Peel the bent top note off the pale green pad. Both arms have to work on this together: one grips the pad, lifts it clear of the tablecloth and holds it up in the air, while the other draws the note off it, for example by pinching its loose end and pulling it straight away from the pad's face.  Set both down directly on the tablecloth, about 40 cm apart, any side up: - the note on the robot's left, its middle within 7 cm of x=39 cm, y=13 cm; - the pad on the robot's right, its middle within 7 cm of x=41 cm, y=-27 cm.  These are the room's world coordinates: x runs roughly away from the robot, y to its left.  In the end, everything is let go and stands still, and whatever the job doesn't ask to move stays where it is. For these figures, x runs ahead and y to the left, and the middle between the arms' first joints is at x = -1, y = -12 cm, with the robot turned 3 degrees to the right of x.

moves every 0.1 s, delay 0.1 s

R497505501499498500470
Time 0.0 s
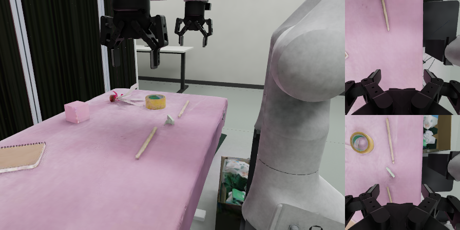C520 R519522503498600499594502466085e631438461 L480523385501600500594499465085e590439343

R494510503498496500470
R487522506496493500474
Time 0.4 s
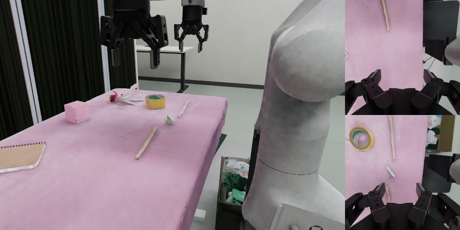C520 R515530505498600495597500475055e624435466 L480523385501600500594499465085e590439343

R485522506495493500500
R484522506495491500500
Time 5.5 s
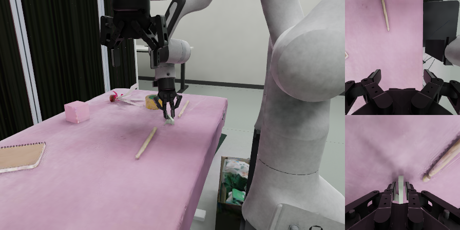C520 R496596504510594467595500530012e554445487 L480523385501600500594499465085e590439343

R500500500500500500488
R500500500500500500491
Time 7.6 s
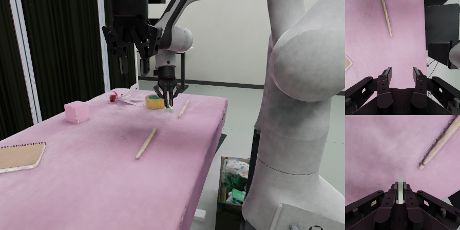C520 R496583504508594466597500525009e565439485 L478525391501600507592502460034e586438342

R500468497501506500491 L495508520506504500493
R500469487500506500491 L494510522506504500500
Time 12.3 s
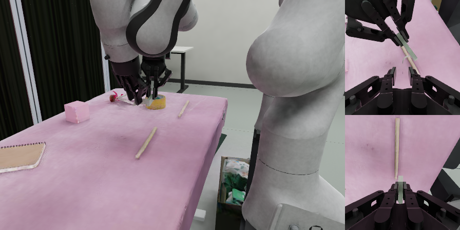C520 R483557446495594466599501488009e583432471 L471554431507588546575526439026e549431356

L500506503
L500503502
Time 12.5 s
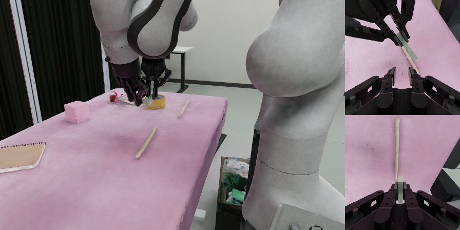C520 R483557446495594466599501488009e583432471 L471556432507588546575526439026e548431357

hold
hold
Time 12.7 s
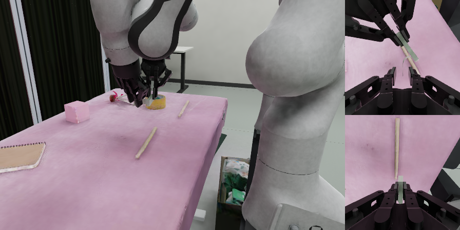C520 R483557446495594466599501488009e583432471 L471556432507588546575526439026e548431358

hold
hold
L501500500501500500474
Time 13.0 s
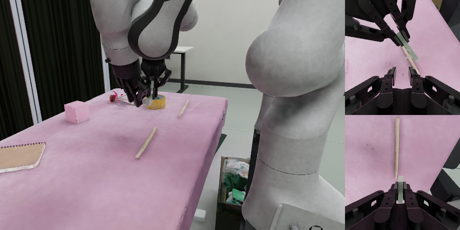C520 R483557446495594466599501488009e583432471 L471556432507588546575526439026e548431358

L501500500501500500474
L501500500500500500477
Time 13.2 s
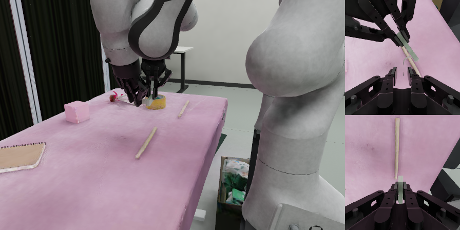C520 R483557446495594466599501488009e583432471 L471556432507588547575526439013e548431358

L500499499500500500487
hold
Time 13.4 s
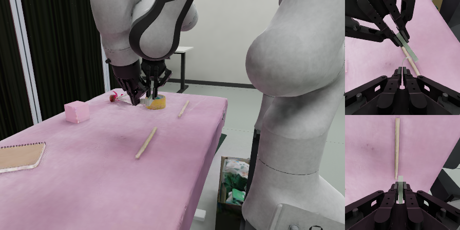C520 R483556446495594466599501488009e583432471 L471556432507588547575526439002e548431358

hold
hold
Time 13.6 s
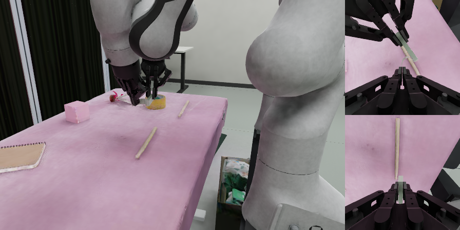C520 R483556446495594466599501488009e583432471 L471556432507588547575526439002e547431358

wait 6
L496499502
L492499502
L487500503
L487501502
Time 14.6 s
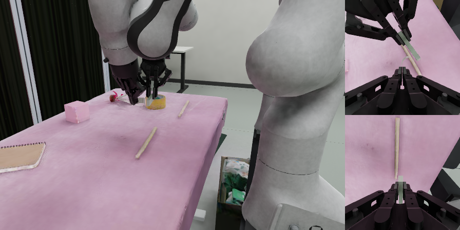C520 R484557446496594466599500489009e583432471 L469554433507588548575527439002e547431358

R497498502 L490506498
R499498501 L493506498
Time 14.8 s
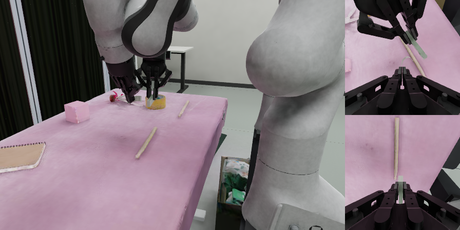C520 R483557446496594466599500489009e583432471 L467555433507588548575527439002e546431359

L494504499
L493505499
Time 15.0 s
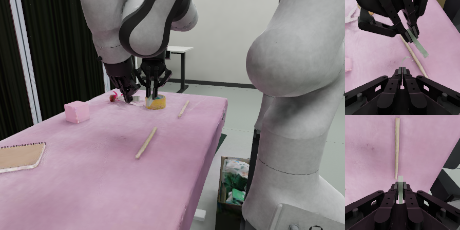C520 R483557446495594466599501488009e583432471 L465555434507588548575527439002e545431360

L492505498
L492505499
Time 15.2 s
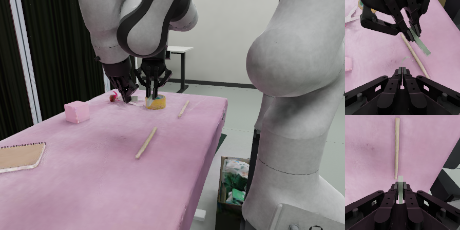C520 R483557446495594466599501488009e583432471 L464555434507588548575527439002e544432361

L495505498
L498505498
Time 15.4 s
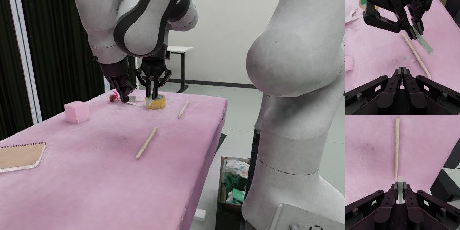C520 R483556446495594466599501488009e583432471 L463555434507588547575527439002e543432362

L500505498
L500505497
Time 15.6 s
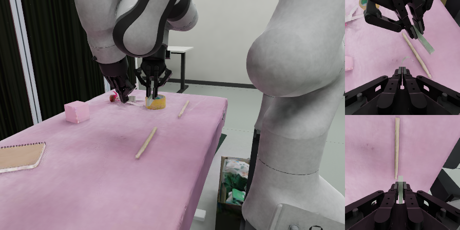C520 R483556446495594466599501488009e584432471 L463555434507588547575527439002e543432362

L500505497
L500503498
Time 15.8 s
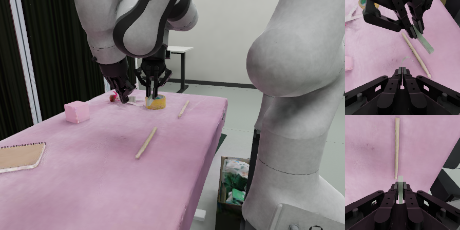C520 R483556446496594466599501488009e584432471 L463556433508588547575526439002e543432362

hold
hold
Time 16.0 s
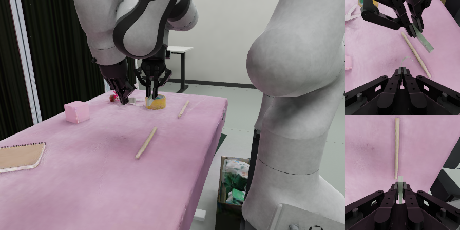C520 R483556446496594466599501488009e584432471 L463556433507588547575526439002e543432362

hold
R501502506 L500502494
R503503511 L500504488
R506506521 L499506474
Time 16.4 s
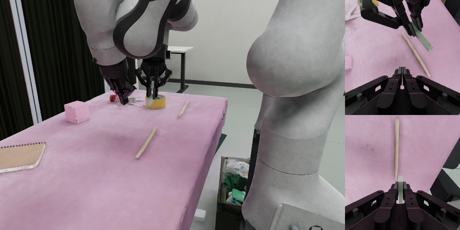C520 R483557448496594466599500488009e584432471 L463557431507588547575526439002e543432362

R508508527 L499507466
R506507523 L500506471
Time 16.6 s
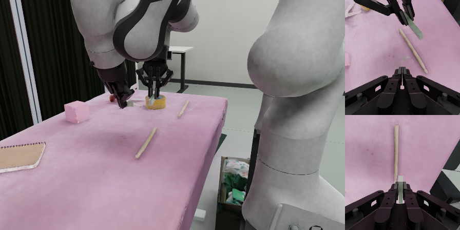C520 R485558452496594466599500488009e584432472 L462558427507588547575527439002e543432361

R506507523 L501506473
R506507524 L500506472
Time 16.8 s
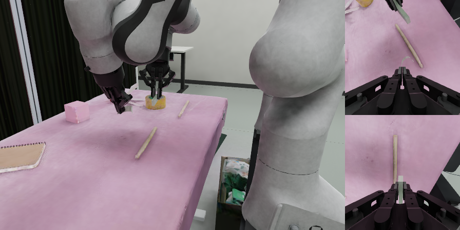C520 R486560458496594466599500488009e584432473 L462559420507588547575527439002e543432358

R509509531 L500508463
R509509533 L500507462
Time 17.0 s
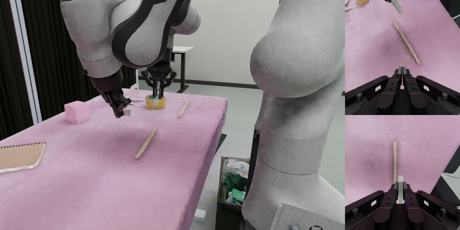C520 R488561463496594466599500488009e584432474 L462561414507588547575527439002e544432357

R508509529 L500507466
R508509529 L500508467
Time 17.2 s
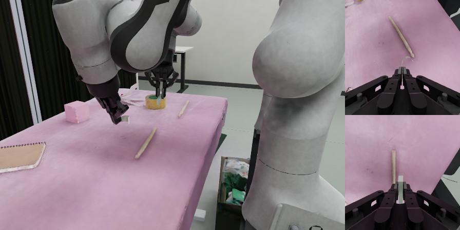C520 R490563471495594466599501488009e584432475 L462563405507588547575527439002e544431355

R507513528 L500510466
R506515527 L500511465
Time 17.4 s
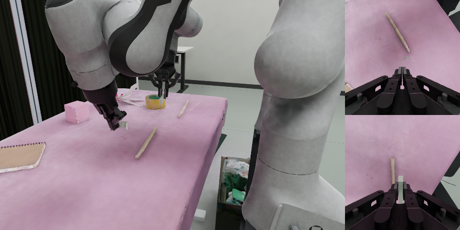C520 R491565476495594466599501488009e583432476 L461564400507588547575527439002e544432354

R505515523 L499511468
R503520519 L499517473
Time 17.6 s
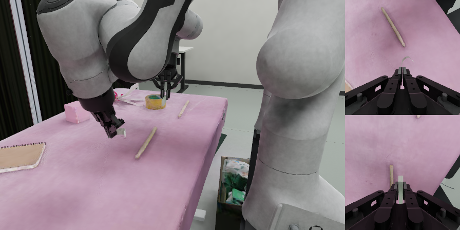C520 R493569483496594466599500488009e581433477 L461567391507588547575527439002e543432354

R503526515 L500524477
R501521509 L500519487
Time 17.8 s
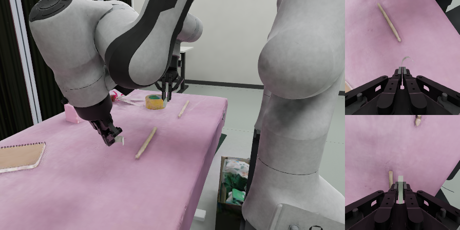C520 R494573486496594466599500488009e577434478 L462571386507588547575526439002e539432355

R499523504 L498522494
R496525500 L497526498
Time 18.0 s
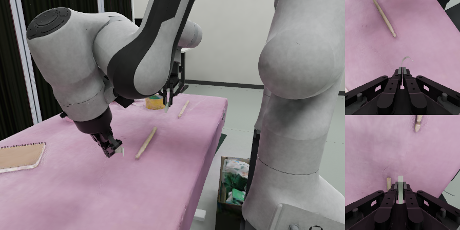C520 R495577487496594466599500488009e573435479 L461574385507588547575527439002e535433358

R498527501 L499528497
R498525501 L499525499
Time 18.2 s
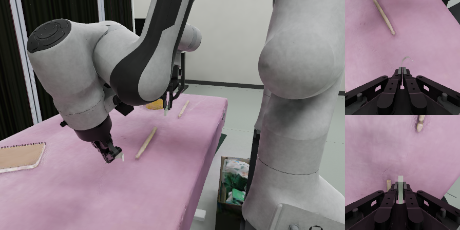C520 R495584487497594466599499488009e569436480 L462582383508588547575526439002e531435362

R496516500 L497517502
R497517499 L500521499
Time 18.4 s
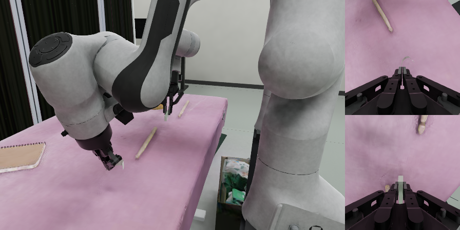C520 R494586487496594466599500488009e565438480 L461585384507588547575527439002e526437365

R498518500 L500520499
R497513500 L498512501
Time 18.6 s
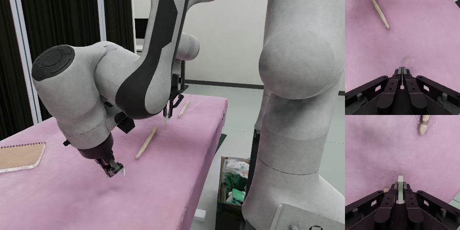C520 R495590487496594466599500488009e562439480 L462589384508588547575526439002e523438367

R498509500 L499509500
R499508501 L500509499
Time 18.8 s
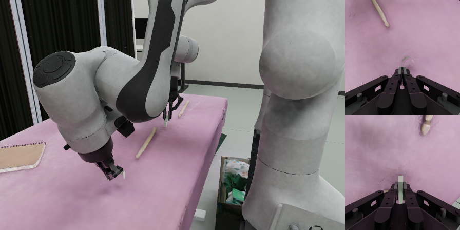C520 R495592487496594466599500488009e561440481 L461591384507588547575526439002e521440369

R498508500 L499509500
R497507500 L498508500
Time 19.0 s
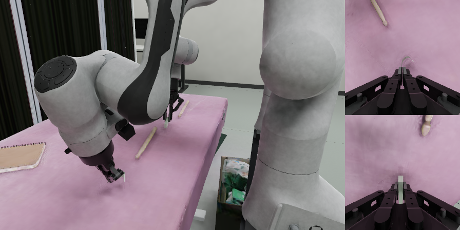C520 R495593487496594466599500488009e559441481 L461593384507588547575526439002e520440370

R498508500 L499508500
R499509500 L500508500
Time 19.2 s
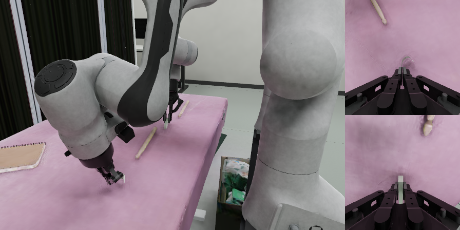C520 R495594487496594466599500488009e558442481 L461594384507588547575526439002e518441370

R498506500 L500505500
R498503500
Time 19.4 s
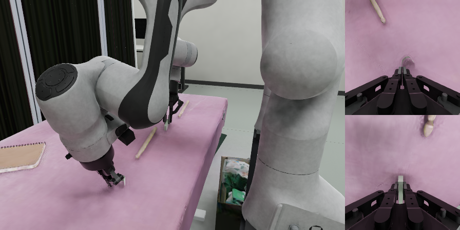C520 R495595487496594466599500488009e558442481 L461595384507588547575526439002e517442371

R498500500
hold
